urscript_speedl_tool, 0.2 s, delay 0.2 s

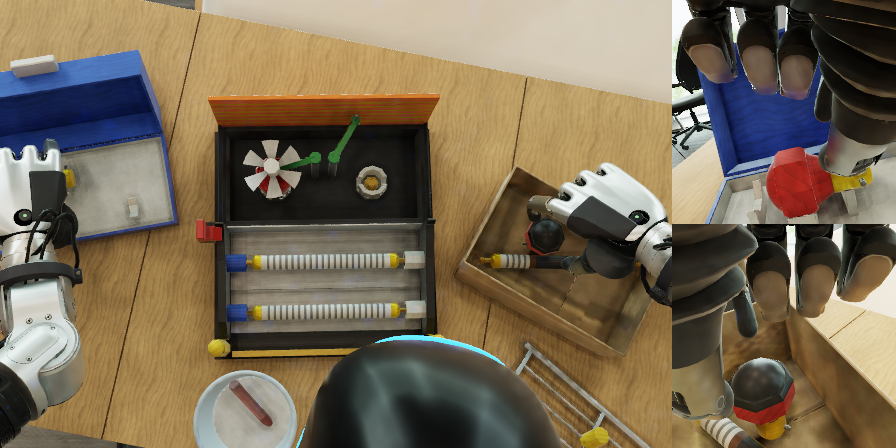R 237 774 108, -21 96 -18, 52 -4 -85, 43, tips -14 -79 138, -14 -135 140, 0 -89 87, 13 -92 84, 29 -94 79. L -256 800 171, -15 94 31, -13 -33 94, 25, tips -7 86 142, -9 123 145, 3 86 87, 16 91 87, 32 92 84. Camera 879, 3 99 16, 100 -3 0

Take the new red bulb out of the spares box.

speedl(in_tool([-0.005, -0.001, -0.013, 0.00, 0.00, 0.00]), a=5) # right
rq_move(116) # right
set_thumb([0.000, 0.000, 0.000]) # right
set_index([0.000, 0.000, 0.000]) # right
set_middle([0.000, 0.000, 0.000]) # right
set_ring([0.000, 0.000, 0.000]) # right
set_little([0.000, 0.000, 0.000]) # right
speedl(in_tool([0.007, -0.009, 0.030, -0.01, 0.01, 0.01]), a=5) # left
rq_move(173) # left
set_thumb([0.000, 0.000, 0.000]) # left
set_index([0.000, 0.000, 0.000]) # left
set_middle([0.000, 0.000, 0.000]) # left
set_ring([0.000, 0.000, 0.000]) # left
set_little([0.000, 0.000, 0.000]) # left
